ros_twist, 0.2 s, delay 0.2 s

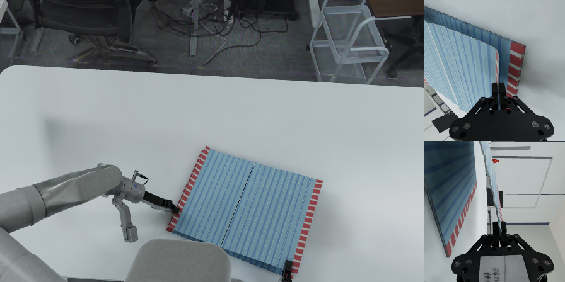R 184 -257 71, 97 -24 -1, 1 0 100, 2. L 331 79 37, -8 -72 -69, 21 66 -72, 2. Camera -34 -47 1176, 48 2 -88, 6 -100 1

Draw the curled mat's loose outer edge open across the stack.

right_twist: {linear: {x: -0.005, y: -0.006, z: 0.000}, angular: {x: 0.04, y: 0.00, z: 0.00}}
right_gripper: {position: 0.017}
left_twist: {linear: {x: 0.002, y: 0.005, z: -0.003}, angular: {x: 0.00, y: 0.00, z: 0.00}}
left_gripper: {position: 0.000}
